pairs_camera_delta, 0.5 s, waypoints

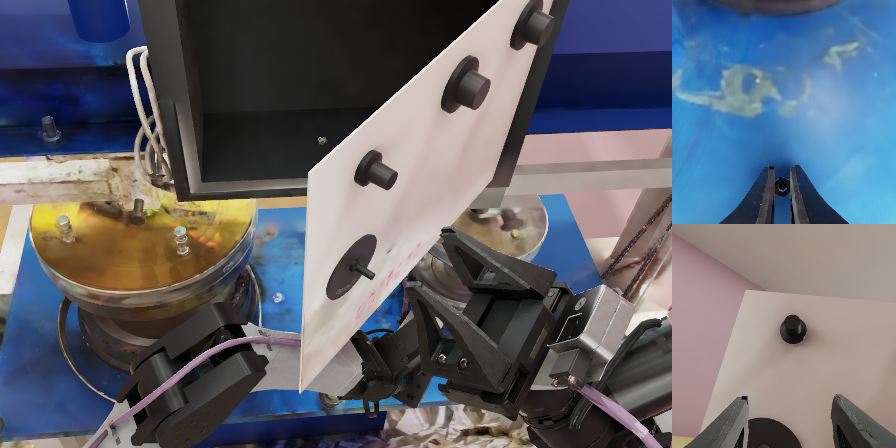R 69 30 457, -63 -66 -41, 53 -75 39, 41. L 108 226 1083, 28 14 95, 85 43 -31, 8. Camera 970, 5 -66 -75

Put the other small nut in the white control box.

R: position x=+0 y=+0 z=+0 grip=+1 | L: position x=+7 y=-9 z=-9 rotation rx=+0.5 ry=+0.9 rz=-0.8 grip=-8
